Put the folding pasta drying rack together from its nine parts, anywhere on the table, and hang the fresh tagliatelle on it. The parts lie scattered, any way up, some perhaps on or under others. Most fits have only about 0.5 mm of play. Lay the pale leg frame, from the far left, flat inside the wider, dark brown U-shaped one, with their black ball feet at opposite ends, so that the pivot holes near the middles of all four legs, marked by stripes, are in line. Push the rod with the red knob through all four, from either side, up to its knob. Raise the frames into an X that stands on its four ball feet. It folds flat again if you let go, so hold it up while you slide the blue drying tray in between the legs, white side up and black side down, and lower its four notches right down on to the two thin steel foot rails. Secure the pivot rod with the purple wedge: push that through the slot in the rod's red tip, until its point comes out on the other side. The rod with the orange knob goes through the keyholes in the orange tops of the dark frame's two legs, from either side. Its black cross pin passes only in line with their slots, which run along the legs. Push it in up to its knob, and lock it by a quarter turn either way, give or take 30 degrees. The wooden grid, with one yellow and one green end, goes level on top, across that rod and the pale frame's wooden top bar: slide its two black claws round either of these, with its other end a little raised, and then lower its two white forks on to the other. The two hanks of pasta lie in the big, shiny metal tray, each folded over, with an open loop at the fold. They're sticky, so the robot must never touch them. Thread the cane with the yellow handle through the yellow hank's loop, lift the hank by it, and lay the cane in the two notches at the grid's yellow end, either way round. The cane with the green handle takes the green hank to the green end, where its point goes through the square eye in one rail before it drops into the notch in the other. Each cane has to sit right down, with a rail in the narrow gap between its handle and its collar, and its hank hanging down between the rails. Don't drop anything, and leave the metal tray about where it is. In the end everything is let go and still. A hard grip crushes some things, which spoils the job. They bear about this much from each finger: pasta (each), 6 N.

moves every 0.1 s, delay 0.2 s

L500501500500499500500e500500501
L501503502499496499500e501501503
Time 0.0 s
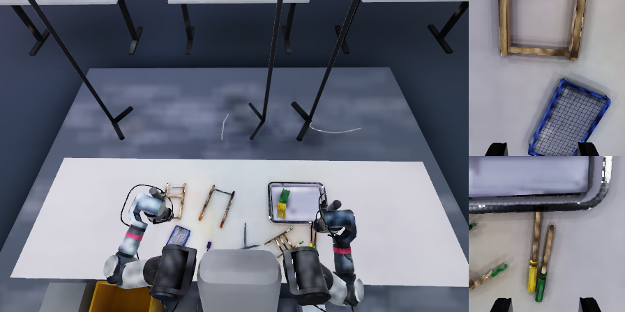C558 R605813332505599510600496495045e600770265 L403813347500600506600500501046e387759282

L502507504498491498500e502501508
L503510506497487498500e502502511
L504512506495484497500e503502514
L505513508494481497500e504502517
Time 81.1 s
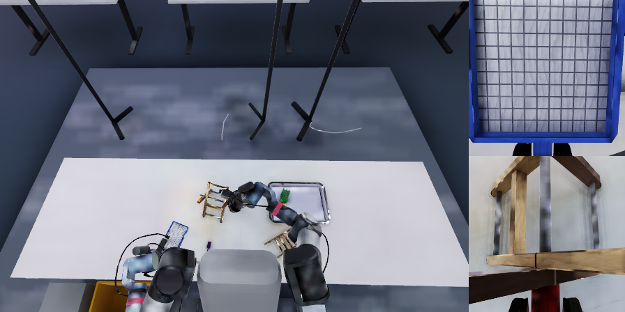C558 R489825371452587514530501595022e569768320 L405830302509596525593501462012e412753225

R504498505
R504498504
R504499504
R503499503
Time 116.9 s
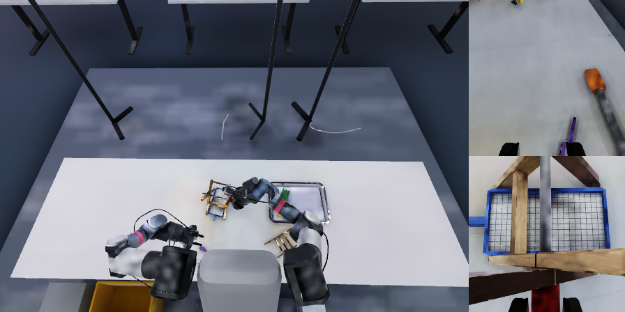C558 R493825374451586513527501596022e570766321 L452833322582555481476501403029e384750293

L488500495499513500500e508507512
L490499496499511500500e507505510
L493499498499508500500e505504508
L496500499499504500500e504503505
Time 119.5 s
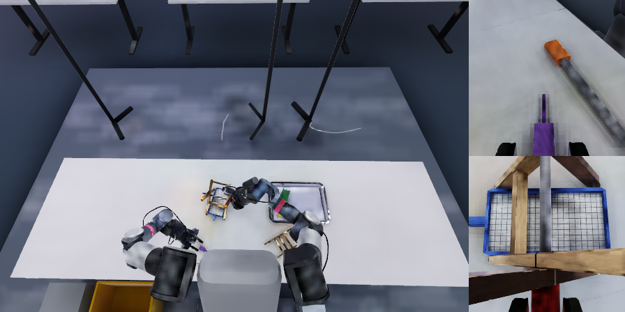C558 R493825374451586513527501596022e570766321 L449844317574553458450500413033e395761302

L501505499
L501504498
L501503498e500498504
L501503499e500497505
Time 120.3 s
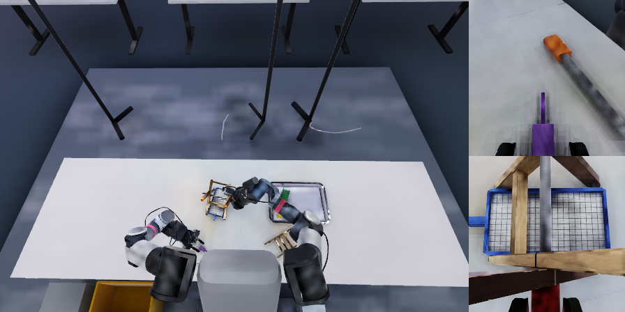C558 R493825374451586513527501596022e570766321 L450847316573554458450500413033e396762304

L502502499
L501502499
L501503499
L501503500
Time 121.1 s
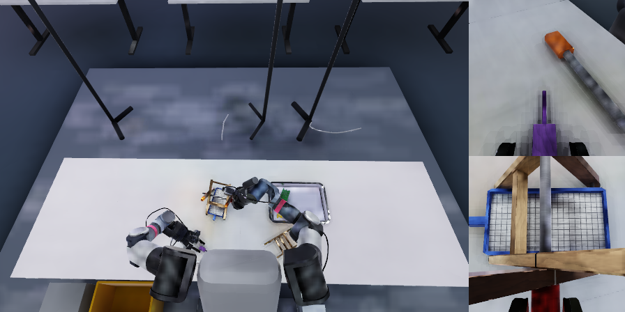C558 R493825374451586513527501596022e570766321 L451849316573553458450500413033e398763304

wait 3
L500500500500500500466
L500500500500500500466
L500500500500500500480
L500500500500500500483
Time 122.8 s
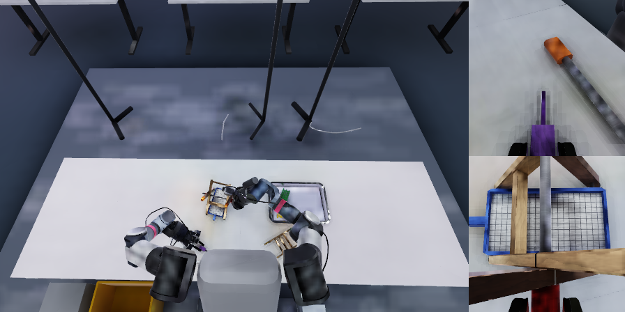C558 R493825374451586513527501596022e570766321 L451845316573553458450499413018e395760303

L500445500
L500446500
L500446500
L500446500
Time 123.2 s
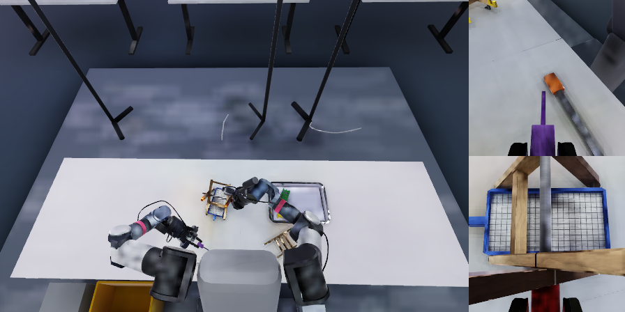C558 R493825374451586513527501596022e570766321 L451824316573553458450499413018e384744301

L499446500
L499446500
L500468500
L500491500
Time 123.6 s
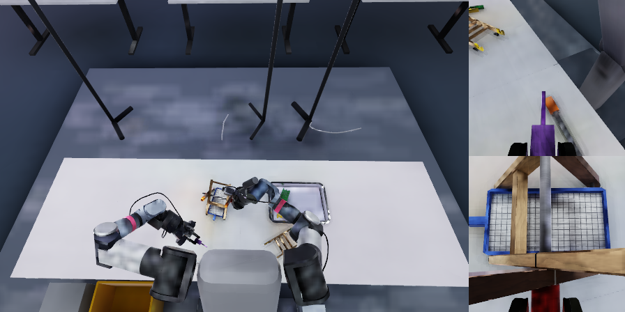C558 R493825374451586513527501596022e570766321 L451802316574553458451499413018e379728299

hold
hold
L503498502500499499490e500499500
L508496508500495498490e500500500
L515494519501491497490e500502501
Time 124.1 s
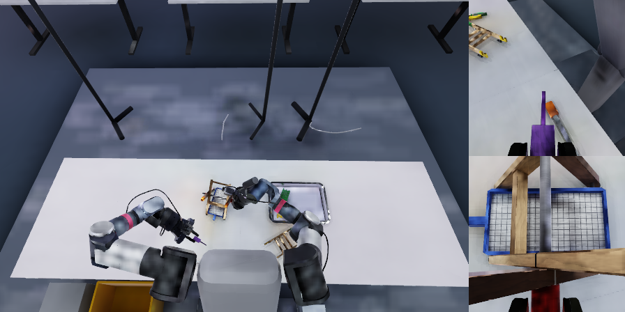C558 R493825374451586513527501596022e570766321 L451797316574553458451500413018e378723298

L522491528501486495490e501503502
L527487537500482493490e501504503
L527484545499478492490e502505503
L526482553498475492490e502506503
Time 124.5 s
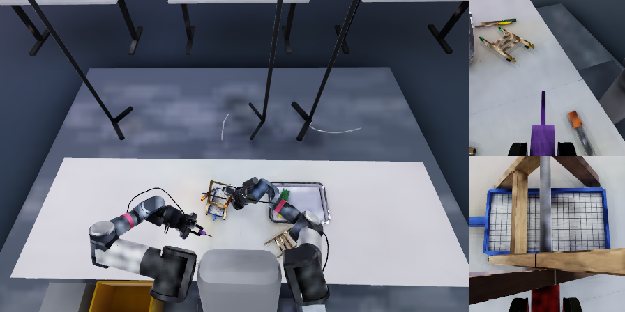C558 R493825374451586513527501596022e570766321 L458794326582549472466503406018e378723299

L522480558496472492490e502507504
L518479563494470491490e502507505
L511481564491469490490e503508506
L504484564489468490490e503508506
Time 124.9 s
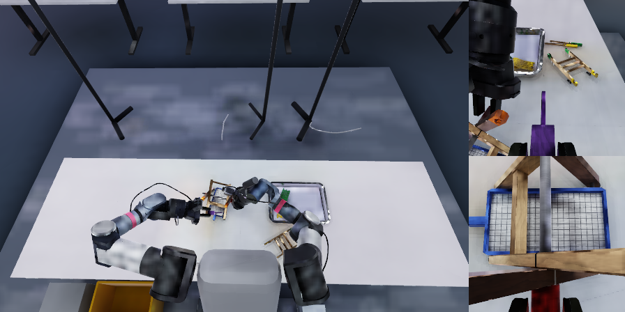C558 R493825374451586513527501596022e570766321 L468786349592538505506500400018e379726300

L495490562486468491490e503507506
L489496556484468492490e504507506
L485503550482469493490e504507506
L484509540479471492490e504508506
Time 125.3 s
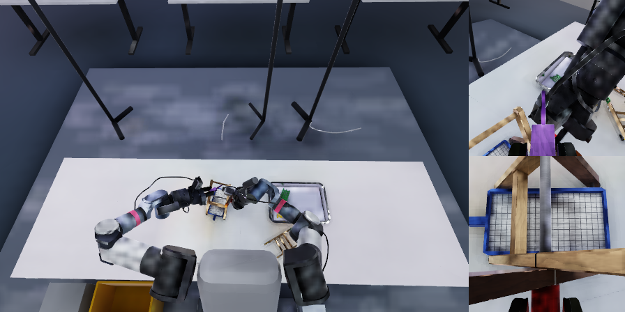C558 R493825374451586513527501596022e570766321 L468781376585531543550479416018e380729303

L483514531478473493490e504507506
L483519522478476494490e504506506
L486522512478478495490e504506506
L488525504478481496490e504507505
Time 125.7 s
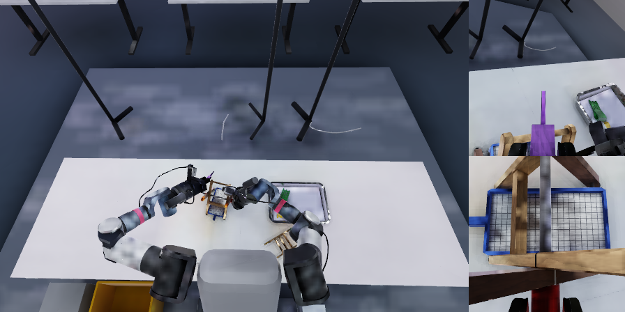C558 R493825374451586513527501596022e570766321 L460787392564542564576452456018e382732305

L491522498479484496490e504505505
L494519494481486496490e503504504
L496517492484489497490e503504504
L499513491487492498490e503503503
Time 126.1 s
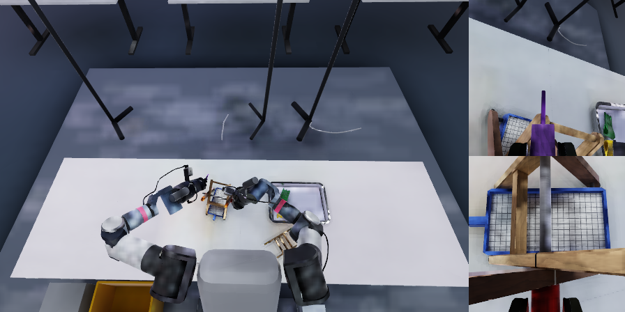C558 R493825374451586513527501596022e570766321 L455798393548560563580440496018e384734307

L500509493490495499490e502502503
L501504496494497499490e501501502
Le500500501
hold
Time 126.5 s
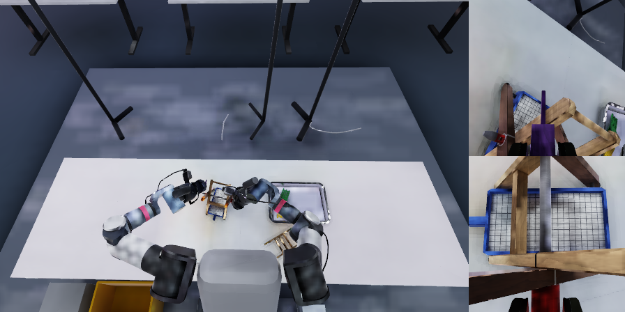C558 R493825374451586513527501596022e570766321 L454804389543570556578439516018e385736309

hold
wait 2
L499499503e500500501
L493500510499496501490e503503503
L485501520497491502490e506507506
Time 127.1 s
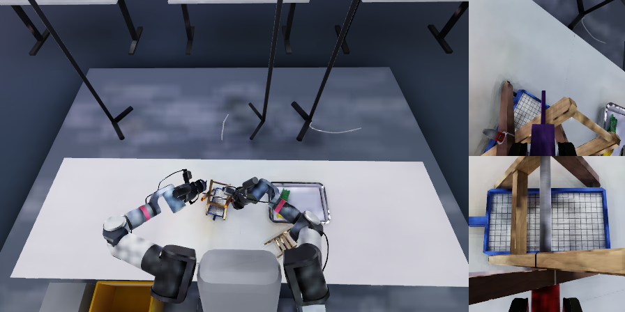C558 R493825374451586513527501596022e570766321 L454803389543571556577439518018e385736309

L480500527495487502490e509510510
L476500530492483501490e512512513
L474501529490481499490e515514515
L476502524487479497490e518514516
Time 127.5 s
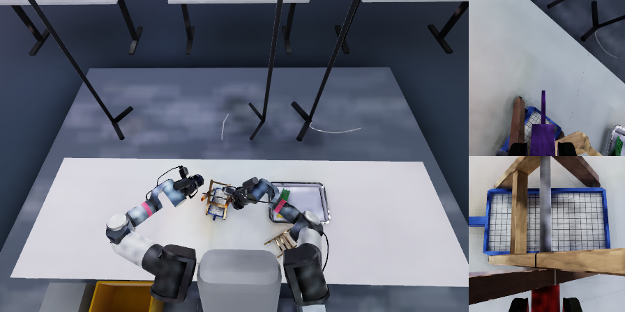C558 R493825374451586513527501596022e570766321 L445805399530577556574444537018e389740313

L480504516483479496490e520514518
L488504507480480493490e523514519
L496505497478482490490e524513518
L506506488476485488490e525511517
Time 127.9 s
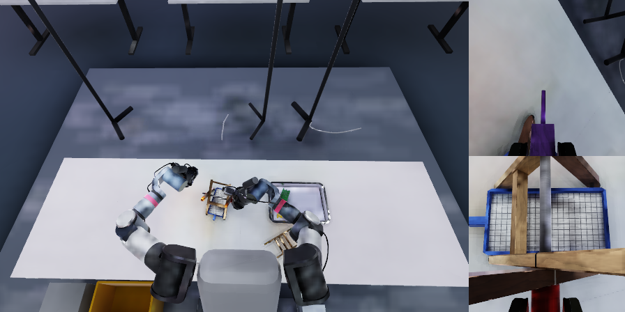C558 R493825374451586513527501596022e570766321 L437806405520587546558452566018e395745319

L515505480475487487490e526509517
L523501476475490486490e525508515
L526498474476494486490e524506514
L527495474479496487490e521504512
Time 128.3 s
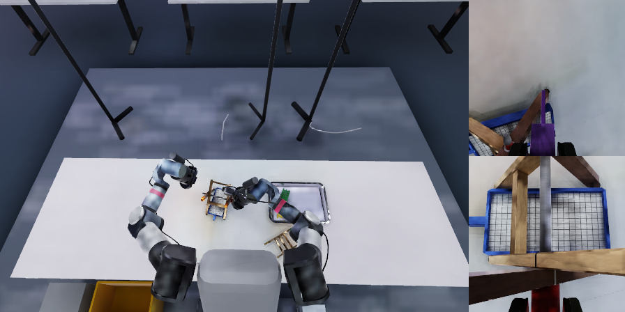C558 R493825374451586513527501596022e570766321 L441809398528595516535474590018e405749325

L524494477483498489490e516503508
L519494483487500491490e513502506
L511496490492500494490e508501504
L504498497498500498490e502501501
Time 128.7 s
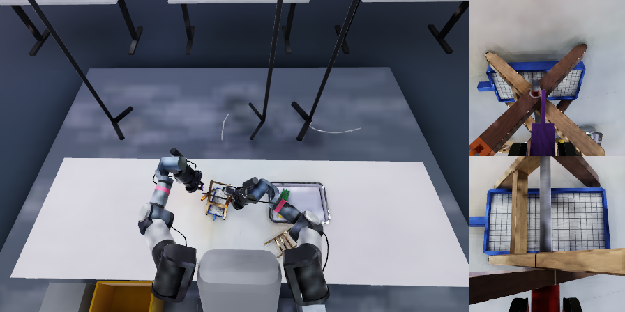C558 R493825374451586513527501596022e570766321 L451807388543590491529496596018e413751330

hold
hold
hold
hold
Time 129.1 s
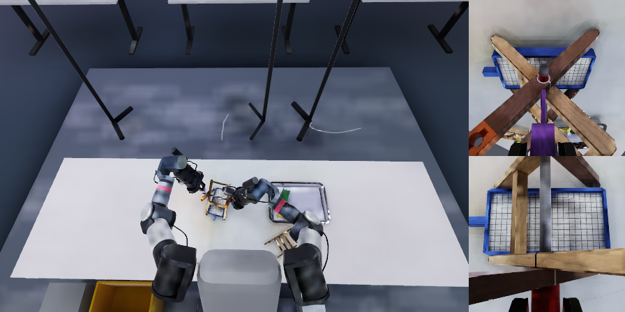C558 R493825374451586513527501596022e570766321 L453806386547587487529499596018e415751331

L500501500
L500502500
L500503500
L500503500
L500504500
L500504500e496494501
L500504500e496493502
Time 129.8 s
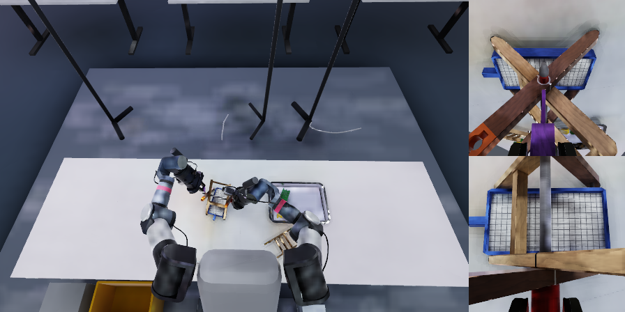C558 R493825374451586513527501596022e570766321 L453807386547588487528499596018e415751331

L498502500
L500502500
L500502500
L500502500
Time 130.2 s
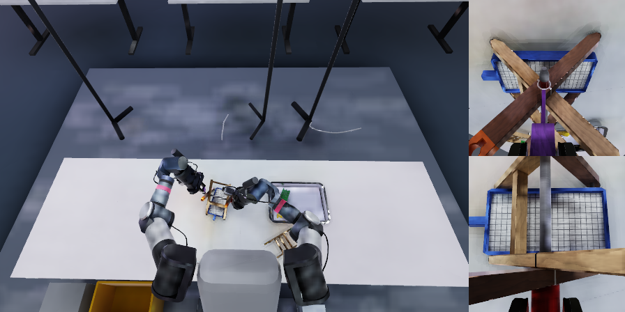C558 R493825374451586513527501596022e570766321 L453808386546588487529499596018e414750331

L500503500
L501503500
L501503500
L501503500e498495502
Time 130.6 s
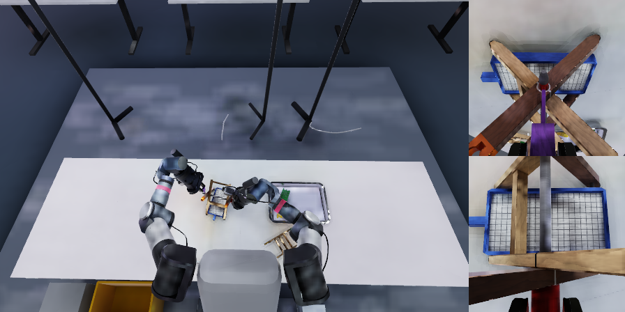C558 R493825374451586513527501596022e570766321 L453809386546588487528499596018e414750331

L501503500e497494502
L498502500
L499502500
L500502500
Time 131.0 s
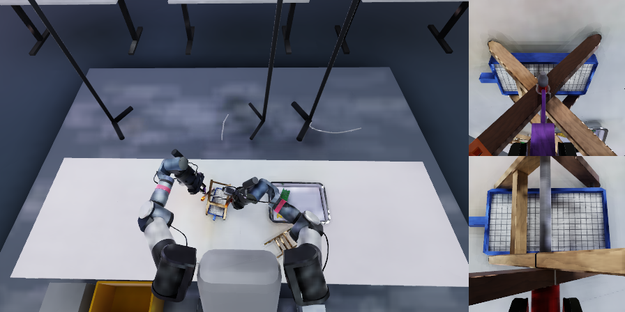C558 R493825374451586513527501596022e570766321 L453810386546588487529499596018e413749331

L500502500
L500503500
L500503500
L500504500
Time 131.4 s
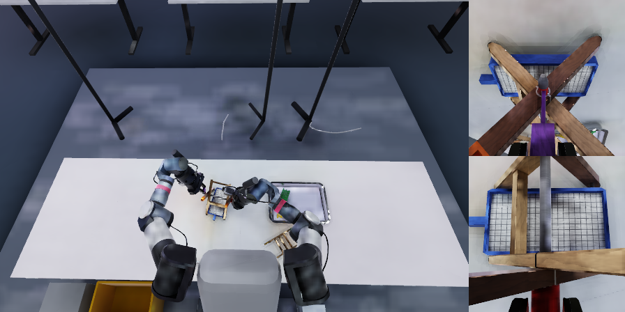C558 R493825374451586513527501596022e570766321 L453811386546588487529499596018e414749331

L500503500
L500503500
L500503500
L500504500
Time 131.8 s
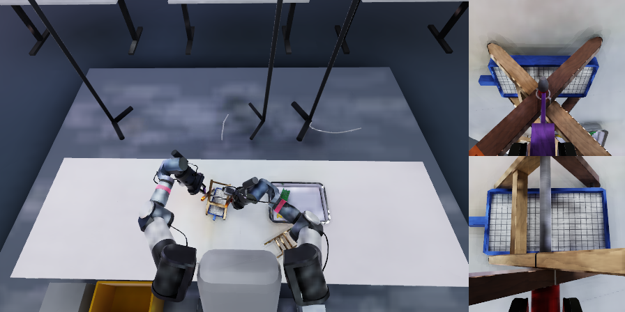C558 R493825374451586513527501596022e570766321 L453811386547588487528499596018e414749331

L500504500
L500504500
L500504500
L500504500
